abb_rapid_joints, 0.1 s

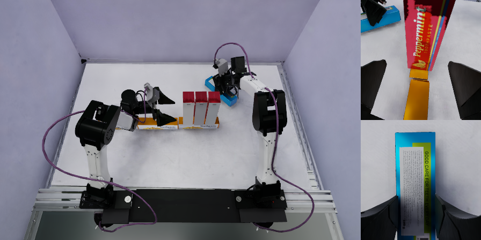R joints 6 134 102 -20 -22 -23, 554 -191 38, 53 44 -73, 62 -78 -2, 44. L joints -15 117 49 71 70 -6, 359 44 134, 8 -100 -2, -100 -8 5, 91. Camera -160 6 960, 49 1 -87, 0 -100 -1
T_ROB_R: MoveAbsJ [6.4,134.2,102.3,-20.0,-22.3,-23.4], vmax, fine, tool0;
T_ROB_R: g_MoveTo 44.1;
T_ROB_L: MoveAbsJ [-15.4,116.7,48.6,71.2,70.2,-5.7], vmax, fine, tool0;
T_ROB_L: g_MoveTo 90.7;

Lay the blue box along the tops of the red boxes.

T_ROB_R: MoveAbsJ [7.8,129.9,112.6,-32.9,-25.3,-29.4], vmax, fine, tool0;
T_ROB_R: g_MoveTo 37.1;
T_ROB_L: MoveAbsJ [-11.4,99.1,45.4,72.2,69.3,-4.9], vmax, fine, tool0;
T_ROB_L: g_MoveTo 91.2;
